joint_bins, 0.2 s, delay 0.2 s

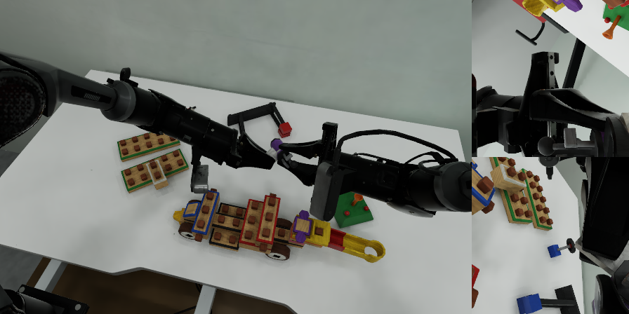R joints 14 113 -44 -66 -60 -37, 342 -49 208, 33 90 -30, 55 7 83, 23. L joints -17 119 -63 -89 60 -79, 326 -15 200, 0 -92 -39, 81 23 -54, 7. Camera 21 -22 643, 56 12 -82, 21 -98 0

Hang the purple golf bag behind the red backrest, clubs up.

127 128 128 126 127 129 0 128 128 127 130 129 128 55
